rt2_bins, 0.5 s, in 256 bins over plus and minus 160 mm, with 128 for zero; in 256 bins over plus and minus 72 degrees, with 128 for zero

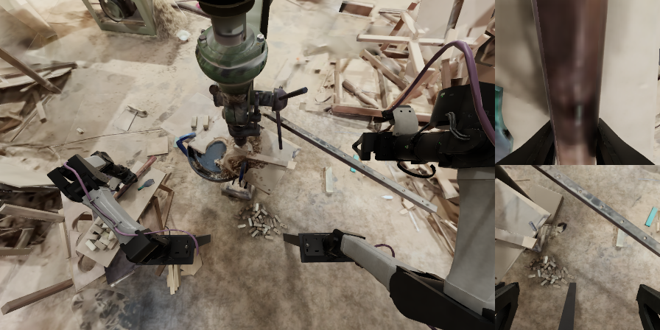R 271 -353 300, 45 1 -89, -1 -100 -1, 90. L 330 643 -212, -1 -1 -100, 58 82 -2, 28. Camera 64 3 720, 35 -1 -94, -1 -100 1

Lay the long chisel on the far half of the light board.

0 128 128 128 128 128 128 0 128 128 128 128 128 128 100
